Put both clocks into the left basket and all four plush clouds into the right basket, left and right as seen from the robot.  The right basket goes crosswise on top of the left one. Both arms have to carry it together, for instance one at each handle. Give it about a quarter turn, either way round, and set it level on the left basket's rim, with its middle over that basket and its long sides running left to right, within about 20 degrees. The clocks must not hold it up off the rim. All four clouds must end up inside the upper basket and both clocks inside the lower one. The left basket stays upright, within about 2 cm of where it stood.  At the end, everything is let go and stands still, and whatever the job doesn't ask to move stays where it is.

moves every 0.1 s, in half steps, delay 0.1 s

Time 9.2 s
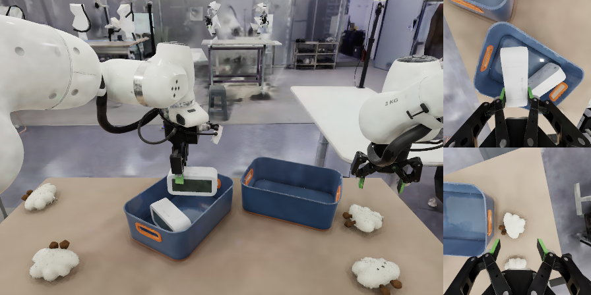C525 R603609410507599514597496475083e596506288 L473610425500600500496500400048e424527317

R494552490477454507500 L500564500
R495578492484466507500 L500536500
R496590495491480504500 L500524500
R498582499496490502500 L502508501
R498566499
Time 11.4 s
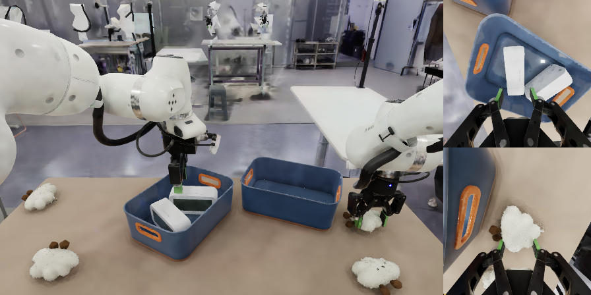C525 R601634408500600500600500507061e594511303 L471612423503600501497501400062e421524314

R503402495 L416476438504492481500
R498390499499504497490 L404502427506492478500
R491392504499510497490 L403506428505490475500
R475416518498524499490 L400508429504490474500
R466438526498536499490 L403506428505492475500
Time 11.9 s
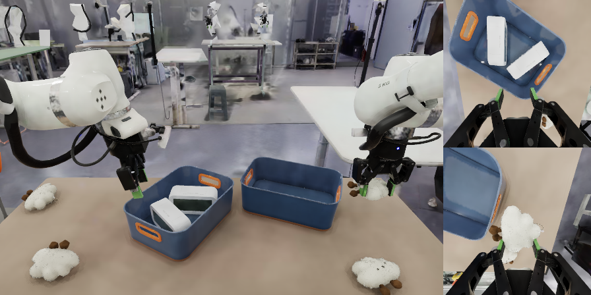C525 R600608409500600501600500500061e595508295 L447607407522598505506504400062e401509293

R448474541498550499490 L406506428504492477500
R435492550498562499490 L406508428503490476500
R430508556498566499490 L404512431503492476500
R433510558498568499490 L404516431503492476500
R434510556500566500490 L406522430503492476500
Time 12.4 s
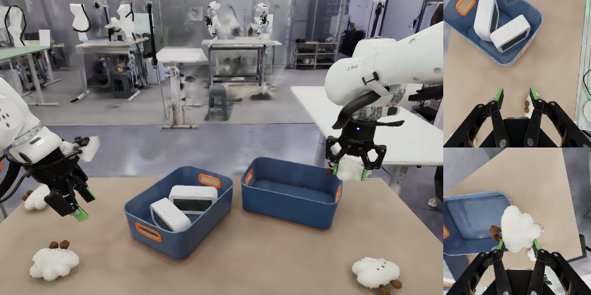C525 R584604421500600500586500448061e590512303 L420609389542590510516504401062e384504272

R432510555500564500490 L407526433502492478500
R442510547498556499490 L421528441501494479500
R452508541498548499490 L434524451500496481500
R468502530498536499490 L454518468500496488500
R477500519500526500490 L465512477500498493500
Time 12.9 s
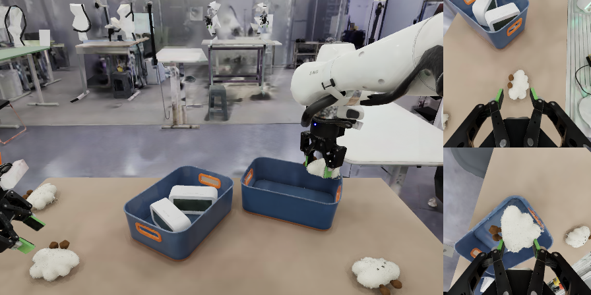C525 R569608433500600500548500412061e584520316 L399615373558580515524501403062e375506259

R489498507500512500490 L488504488
L496502495
hold
hold
hold
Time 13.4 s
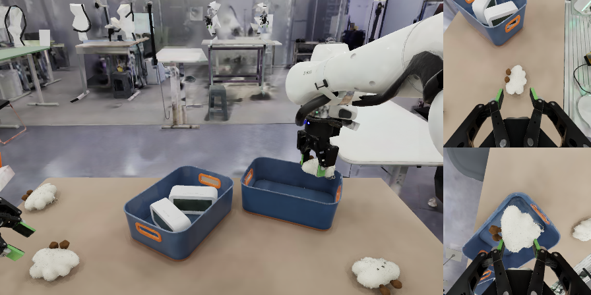C525 R566608435499600500541500409061e582522318 L396617371560579515524500403062e374507258

hold
R501504503498508499490 L507514504500506500521
R504512505498516499490 L515528509500510500521
R503542507500512500490 L517554515498512499518
R500568504503506499490 L514568515500510500510
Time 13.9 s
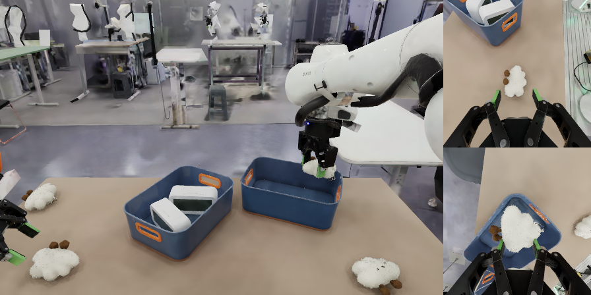C525 R567610435500600499535499406061e582523319 L398621371560579512519500402078e375506262

R499584502 L507564509
R497580501 L503550507
R499558502 L501528503
R499544502 L499522502
R499526502 L501510503
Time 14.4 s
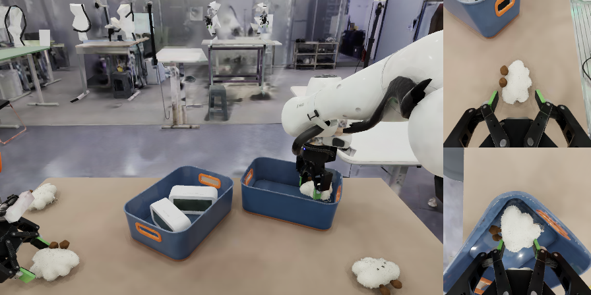C525 R567628436500600500533500405061e580526322 L400634373561579510516500401083e380505277

R499520502 L499504502
R499510502
hold
hold
hold
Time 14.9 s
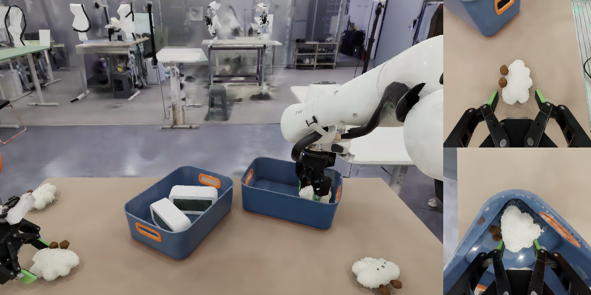C525 R567632436500600500533500405061e580527323 L400634373561579510516500401083e380505278

hold
hold
R498498499500500500518 L500500500500502500460
R498496499500500500518 L500502500500502500460
R500496500500500500518 L498502499500500500460
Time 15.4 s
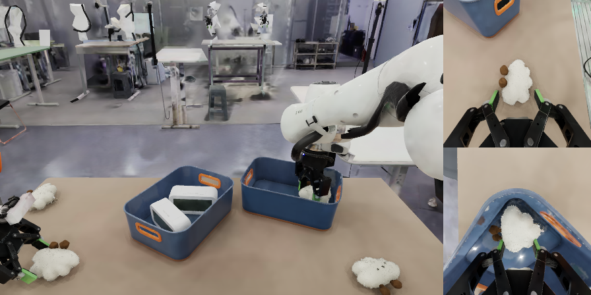C525 R567631436500600500533500406063e580527323 L400634373561579510516500401076e380505278

R501496498498500499512 L500502500500500500460
R502476497 L500502500500500500460
R501452498 L500502500500500500460
R505422480500502500500 L500480500500500500460
R509410461 L500458500500500500460
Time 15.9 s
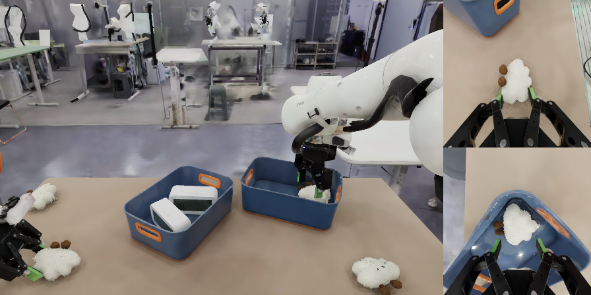C525 R566624435500600500533500406078e581524320 L400634373561579510516500401056e380505277

R515428423498506499500 L511416504500498500490
R519452397498508499500 L520396505500496500490
R524486377501508498500 L550404521499490502490
R525496373501510498500 L574422532497484501490
R526506366501510498500 L600452548499480502490
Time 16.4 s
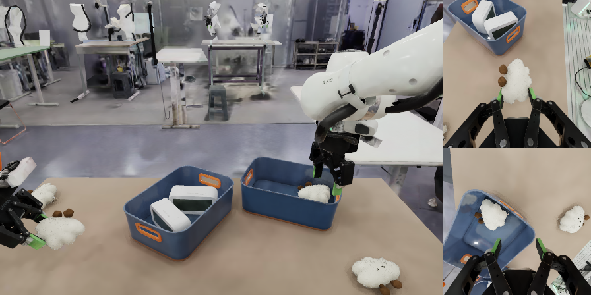C525 R571610412499600499527499404078e588511299 L407613377561578513521500402056e375506263

R526508371501508498500 L608464553500476500490
R526514371503508499500 L610476554500476500490
R525518373503510499500 L609476556500478500490
R520524388501508498500 L610474558500476500490
R518524404501506498500 L609474556499476502490
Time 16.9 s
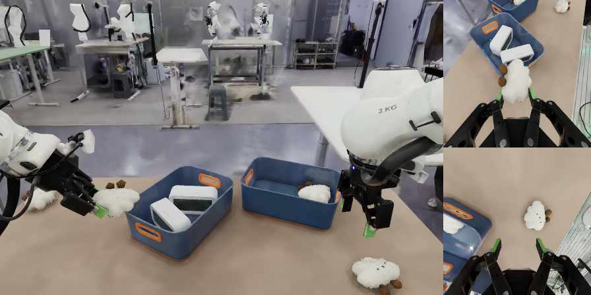C525 R577613378499600500519500402078e599503270 L436604390557578525541500409056e381505268

R515520436501506498500 L609474556501476503490
R511516453 L611472557500476500490
R505506480 L611478557500476500490
R500502496 L610482558500478500490
L610490558502476501490
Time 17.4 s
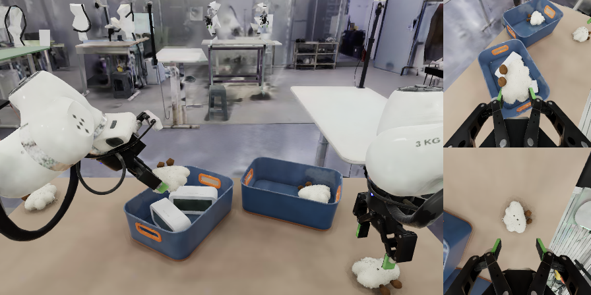C525 R579617364500600500516500401078e604504257 L466597405550579536560500420056e395505281

L610496558499476502490
L612506558499476502490
L610510561500476500490
L610514561502476501490
L611514559502476501490
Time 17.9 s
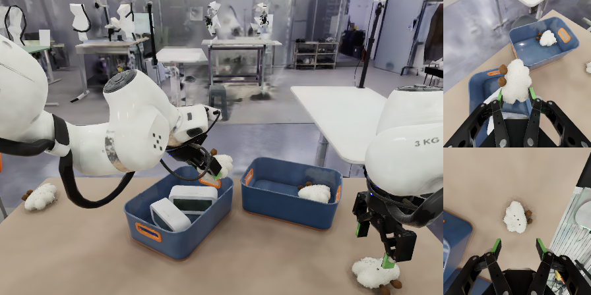C525 R579617364500600500516500401078e604504257 L496599419541579546575499434056e414512296

L610512561501476503490
L609516560499476502490
L608514562499476502490
L609514563502476501490
L597510556502478501490
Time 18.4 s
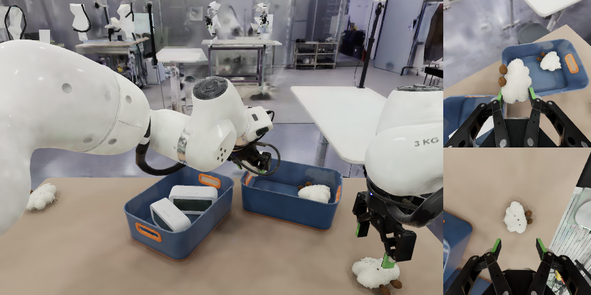C525 R579617364500600500516500401078e603504257 L526604433530579553588499452056e437530308

L585510548502482501490
L555502537499486502490
L540500531499490502490
L516496516500494500490
L502496508
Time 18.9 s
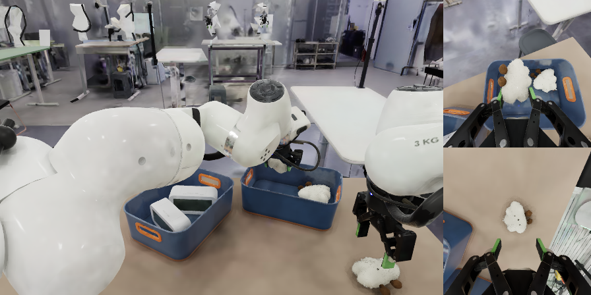C525 R579617364500600500516500401078e603504257 L544607442522579557593500463056e450552316

L495498501
L497496501
hold
hold
hold
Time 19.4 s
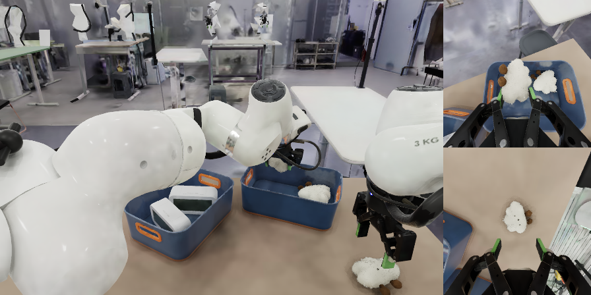C525 R579617364500600500516500401078e603504258 L544606442522579557593500464056e450554317

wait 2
R501518503500500500505 L499522497
R502536504500500500505 L500544493
R504562509502500501505 L501576494
R503572511 L502592497
R502562508 L502582501
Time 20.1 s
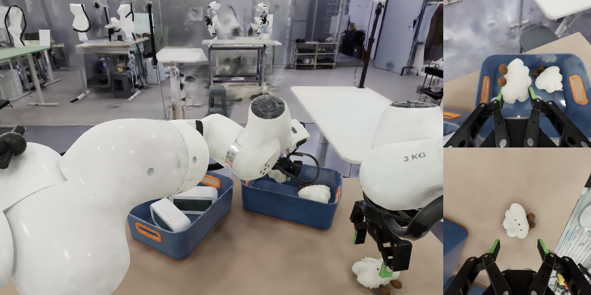C525 R580626365501600500516500401083e601504263 L544618441522579557593500464056e451555316

R499546506 L503560502
R499526502 L502532501
R500520500 L502522501
R500510500 L502512501
L502504501
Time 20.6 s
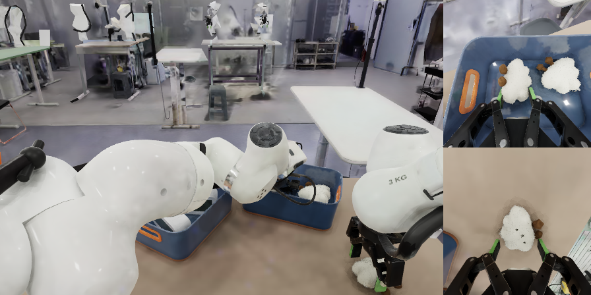C525 R580635366501600500516500401083e599503270 L544630441522579557593500464056e453560317

hold
hold
R500500500499500502460 L502498501500500500518
R500500500499500502460 L502498501500500500518
R500500500500500500460 L500496500500500500518
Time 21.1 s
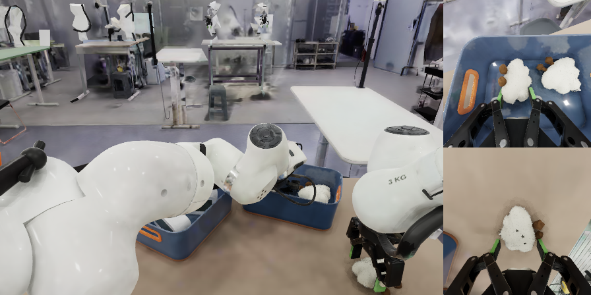C525 R580636366500600500516500401076e599503271 L544630441522579557593500464059e453560317

R500502500500500500460 L500498500500500500513
R500502500500500500460 L500476500
R500502500500502500460 L500456500
R499480502500500500460 L494422499
R498460503500498500460 L488404497
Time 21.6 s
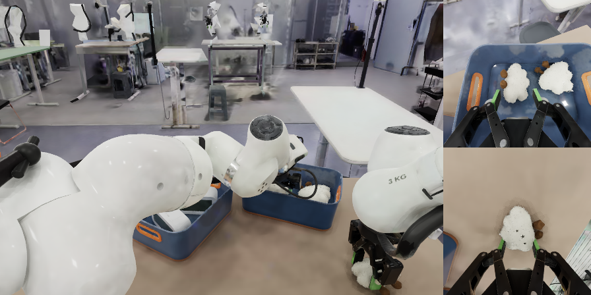C525 R580635366500600500516500401058e599503271 L544623441522579558593500464074e452556316

R490424520497488498490 L463408496497498501500
R483408536495480497490 L440426495495496501500
R469410563492470498490 L408460494493496500500
R462424575489460498490 L388482492492496502500
R456440590488456497490 L375502491492496502500
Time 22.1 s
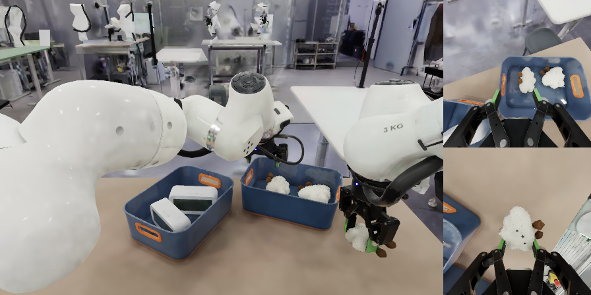C525 R575616376502600498535497406058e598504271 L529604441520581555594499467074e444540312

R455442594489454496490 L375508491493496500500
R454456596490452494460 L375510491493496500500
R453466598490450494460 L373510490491494499500
R451488601491450492460 L375506491491494499500
R453498602493450491490 L378508490493496500500
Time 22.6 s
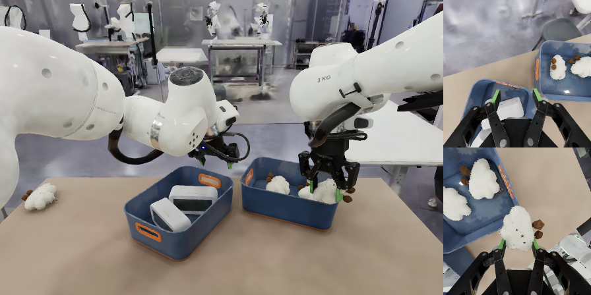C525 R563605401510599491573487433056e587509294 L495605440516585550596498473074e429524308

R460506588495456492490 L377510492493496500500
R467506576495462492490 L375510491491494499500
R477504554496472495490 L377506492491494499500
R482502543498482496490 L378506490492494502500
R494498518498490499490 L378508490492494502500
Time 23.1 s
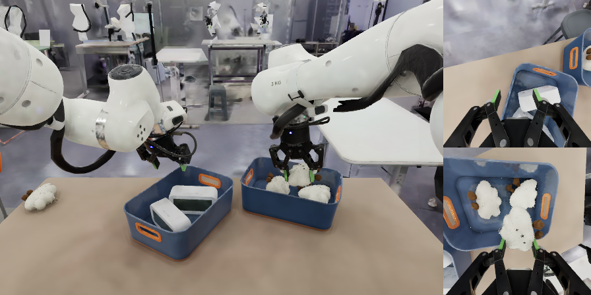C525 R554607421519598493590480462056e577520313 L461607439512589544598497479074e415516304

R500496504 L377508492493494500500
L376508494493494500500
L377508492492494502500
L380508491490494501500
L379506493491494499500
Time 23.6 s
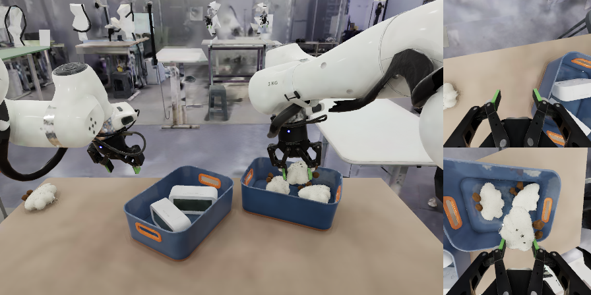C525 R553607422519598493591479465056e576521315 L427609437508592538599498486074e405512302

L377508492493494500500
L380508491493494500500
L380508491492494502500
L378506495492494502500
L381506497493494500500
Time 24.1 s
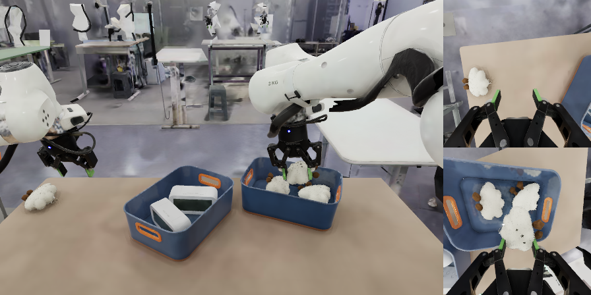C525 R553606422519598492591480465056e576521315 L393611435504595532600499492074e398511303

L380510498493494500500
L394508498495496501500
L412506499495496501500
L442504500
L455504501497498501500
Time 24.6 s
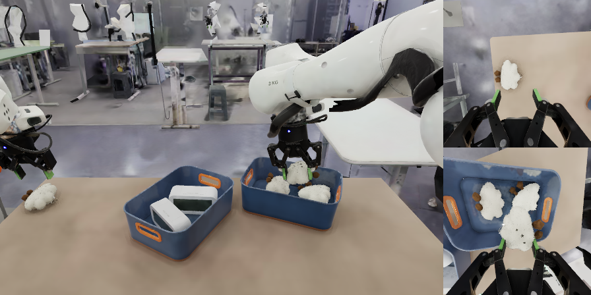C525 R553606422519598492591480465056e576521315 L365613434501596527600500497074e394513307

L480502502
L495500501
hold
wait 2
R495500501503500507490 L500506500505500499509
R492498502505500515490 L500512500512500500509
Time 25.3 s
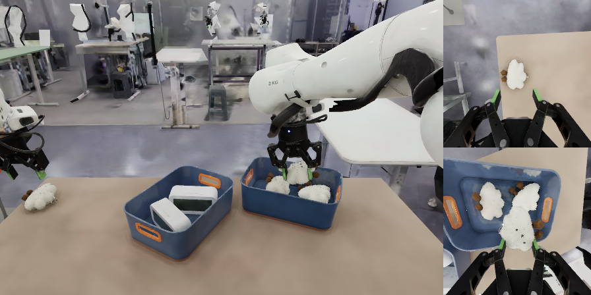C525 R553606422518598493592480465056e576521314 L361613434501596527600500498075e393514308

R490490501508500521490 L499532497523500500507
R490484501509500524490 L500544496529500499500
R490518501508500518490 L497566493524500498500
R495558501505500512490 L499574497516500500500
R496598502 L502564504509500501500
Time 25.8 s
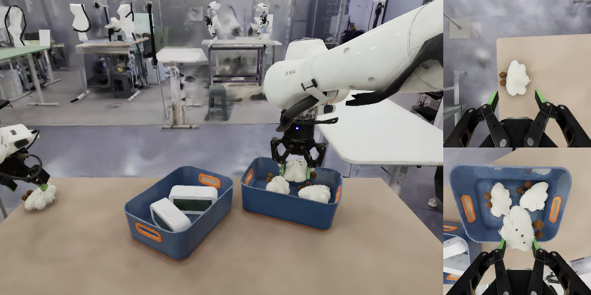C525 R551607422502600499593498464056e580517310 L360624434501590544600500498083e392513308

R495606504 L501552503
R498586503 L499530502
R497566505 L497518501
R498536503 L501508503
R499526502
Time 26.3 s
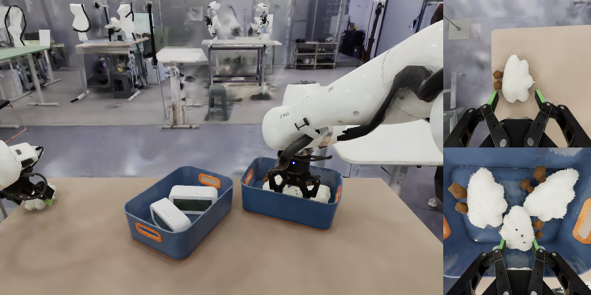C525 R550629422501600499593499464056e579520315 L361635434501589546600500498083e393517314

R501512503
R501504503
hold
hold
hold
R499498502502500501518 L500500500503500499460
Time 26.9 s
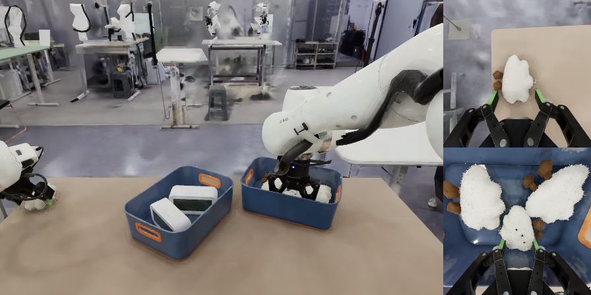C525 R550631422500600500593499464056e578521315 L361635434501589546600500498083e393517314

R499498502500500500518 L500500500503500499460
R500496500500500500518 L501502498500500500460
R500496500500502500512 L501500498500500500460
R500478500 L501500498500500500460
R503462499 L500502500500500500460
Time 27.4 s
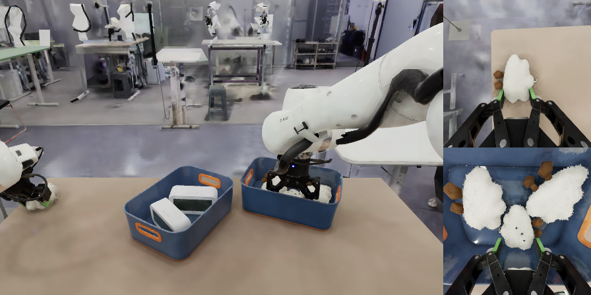C525 R550630423500600500593500464074e579521315 L361635434501588547600500498055e392517313

R514432499 L501478498500500500460
R527418502 L503456499500500500460
R555422505 L522422499
R575438507 L537408496500502500490
R599466510 L575420496500504500490
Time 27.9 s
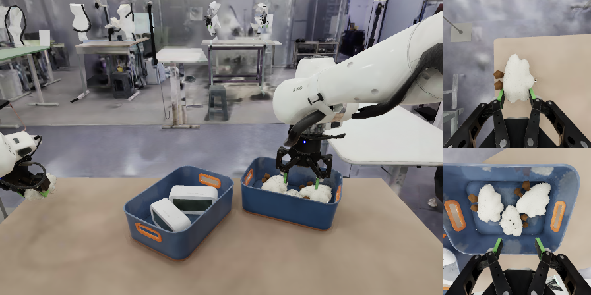C525 R558613424500600500593500464074e582517310 L363624435501588547600500498055e393514308

R608480511500502500500 L596444495501506498490
R612490511 L618472498503506499490
R609492509 L624484499504506500490
R591494508500502500500 L628490497503506499490
R577494508 L627486499503506499490
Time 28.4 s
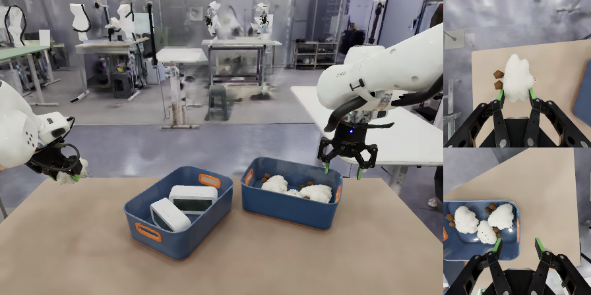C525 R587608427500600500593500462074e589515310 L393612434505587549600499491055e395509298

R554496507 L624484499503506499490
R539498505 L626486500505506499490
R517500503 L627488501504506498490
L626488503504506498490
L625486505503506499490
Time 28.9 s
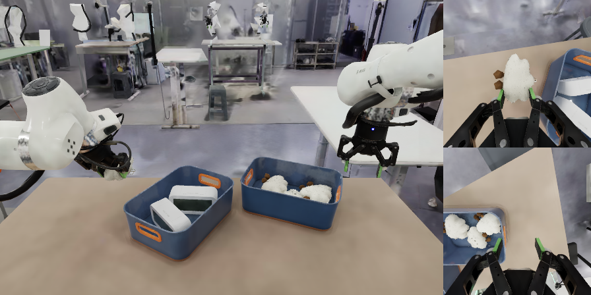C525 R599607428500600500592500462074e592515310 L428609433511585551599497484055e401509296

L628486504503506499490
L629488502503506499490
L628488504503506499490
L628488504503506499490
L627486506503506499490
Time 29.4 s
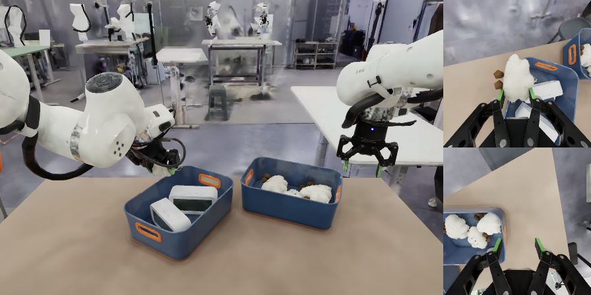C525 R598607428500600500592500462074e592515310 L463605433515584552597496477055e410512299

L628488504504506498490
L628488504504506498490
L628488504503506499490
L630488505503506499490
L631494506503506499490
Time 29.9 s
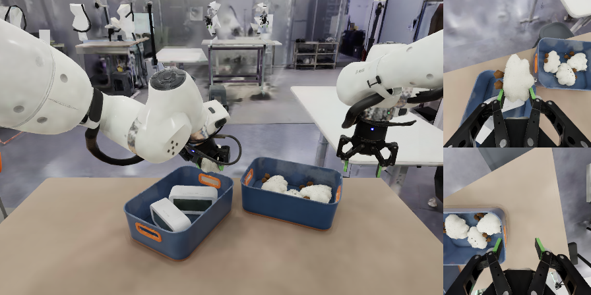C525 R598607428500600500592500462074e592515311 L498602432521582554595495471055e423519304

L631500506501506498490
L629508507501506498490
L630512505504506498490
L616520504504506498490
L600522504
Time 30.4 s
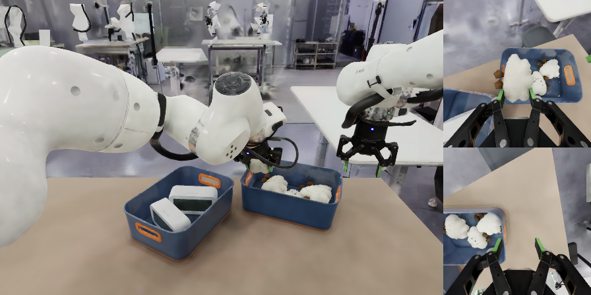C525 R598607428500600500592500462074e592515311 L532603432526580554593494464055e438532310

L568514508501502498490
L551508505
L524504503
L508500502
hold
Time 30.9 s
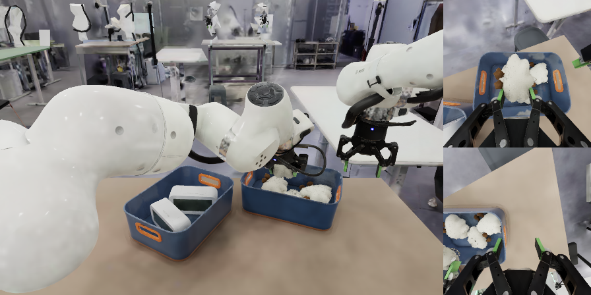C525 R598607428500600500592500462074e592515311 L546607433527579554592494462055e446543314

hold
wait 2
L499524502
L497548501
L499566502
L501564503
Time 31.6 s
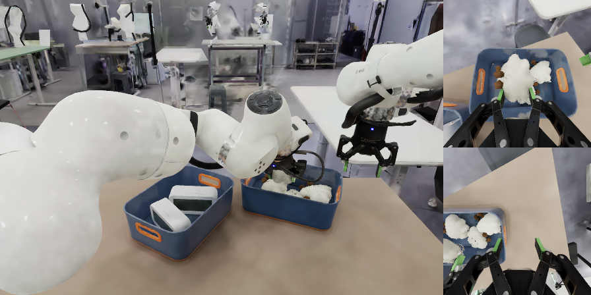C525 R598607428500600500592500462074e592515311 L545613433527580554593494463055e446545314

L501542503
L501524503
L500506500
hold
hold
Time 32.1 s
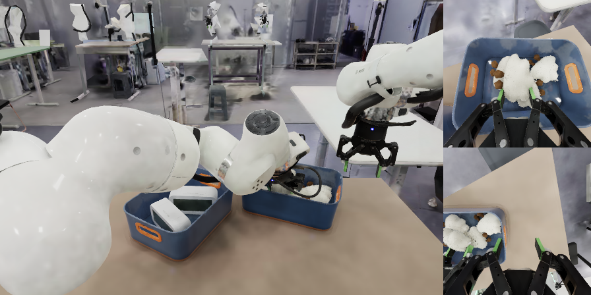C525 R598607428500600500592500462074e592515310 L545621433527580554592494462055e448548315

hold
R483500497500502500461 L499500502500500500518
R466500494500502500461 L500498500500500500518
R446500489500500500463 L500496500500500500518
R439498485500500500472 L500496500500500500512
R452498487500500500482 L500480500
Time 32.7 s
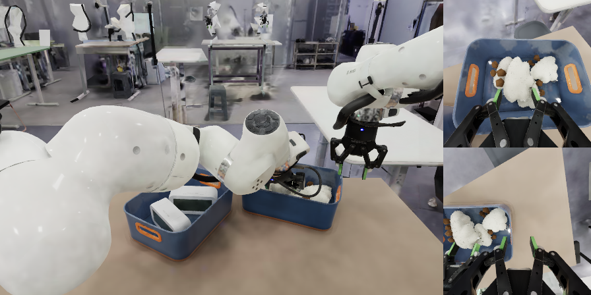C525 R590607426499600500592500461049e590515310 L546621433527580554592494462071e447547315

R465500493501500498491 L497462501
R488502497 L492436505
L488426509502502501500
L476446521
L466470529503502502500
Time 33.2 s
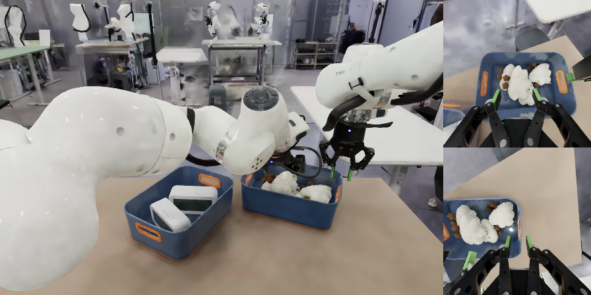C525 R584607425500600500592500461035e589515309 L544607435527579555592494462073e445543315

L447502545505502503500
L437514555508500502500
L434514556509500501500
L443506552509502501500
L461500535
